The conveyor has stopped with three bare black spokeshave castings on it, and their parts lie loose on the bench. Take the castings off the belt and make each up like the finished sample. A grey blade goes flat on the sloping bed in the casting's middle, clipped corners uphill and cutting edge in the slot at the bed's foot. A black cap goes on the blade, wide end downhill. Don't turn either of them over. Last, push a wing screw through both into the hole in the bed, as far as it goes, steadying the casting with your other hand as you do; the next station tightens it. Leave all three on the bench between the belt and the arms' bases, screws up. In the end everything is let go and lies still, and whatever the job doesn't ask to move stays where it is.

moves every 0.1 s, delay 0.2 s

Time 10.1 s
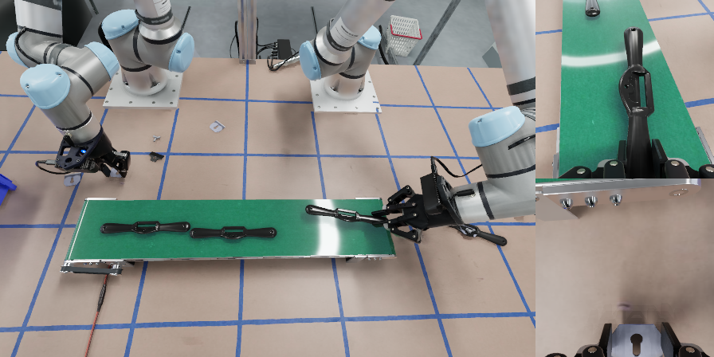C560 R400672348500600495400500503043 L570651311434574510514500599024

R581486531482498499490 L410512569500494500490
R582488532482498499490 L410520570500494500490
R581490533482499499490 L410527570500494500490
R581492533482499500490 L411531570500494500490
R581492533481499500490 L411532570500494500490
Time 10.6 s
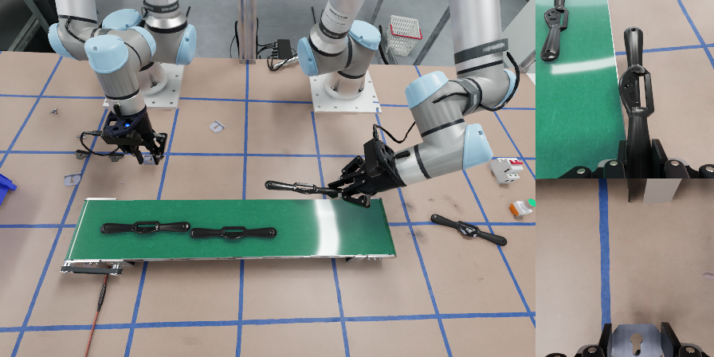C560 R423667356501597477400501501043 L544652330434575506508500600024

R582492532481498500490 L411532570500494501490
R582492532481498500490 L411530570500494501490
R582492531481498500490 L410528571500494501490
R582491530482498499490 L417527566500495501490
R581491529482499499490 L423527561500495501490
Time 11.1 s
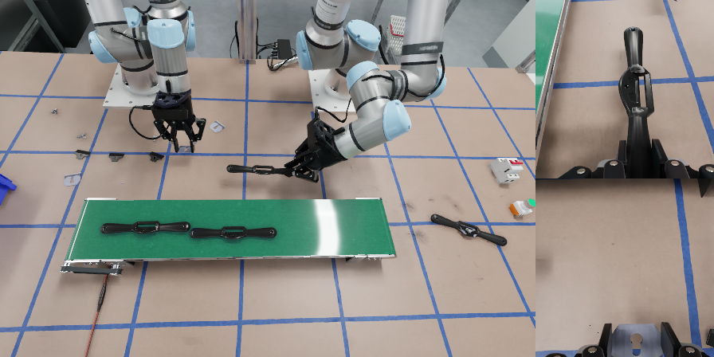C560 R445665365500592461400500499043 L520661348434575502503500600024

R575490526483499499490 L443529547500497501490
R569491524485499500490 L461531533
R554493519488499500490 L477526521
R541494514491499500490 L488522512
R527496509494499500490 L494515507
